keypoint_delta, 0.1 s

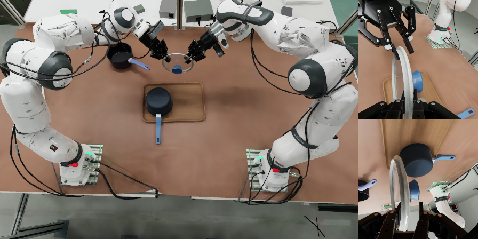R 48 853 683, -72 60 -35, 25 -24 -94, 32. L -51 868 695, 68 61 -41, -35 -22 -91, 14. Camera 1153, 1 93 38, 100 -1 0

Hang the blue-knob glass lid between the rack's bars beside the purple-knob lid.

R500504502499497496497500504 L500492499505501513496495487
